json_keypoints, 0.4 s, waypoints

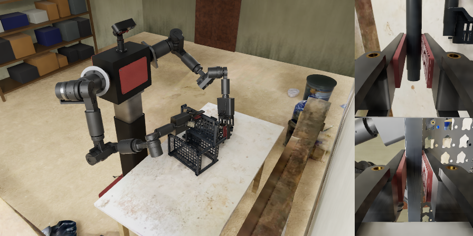R 481 3 346, 18 98 -12, -2 -12 -99, 15. L 612 73 205, 27 -32 -91, -92 17 -34, 17. Camera 1064 -1096 1165, -46 68 -56, 83 56 0
{"right": {"points": [459.1, -113.8, 360.6, 481.0, 5.4, 362.9, 480.3, 1.2, 328.5]}, "left": {"points": [578.8, 111.4, 314.1, 594.6, 76.0, 199.1, 628.8, 69.7, 211.6]}}

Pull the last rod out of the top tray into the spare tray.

{"right": {"points": [460.2, -115.8, 361.5, 482.2, 2.5, 356.1, 481.9, -0.1, 336.2]}, "left": {"points": [586.5, 155.3, 315.4, 604.9, 119.4, 201.3, 633.8, 114.1, 212.0]}}
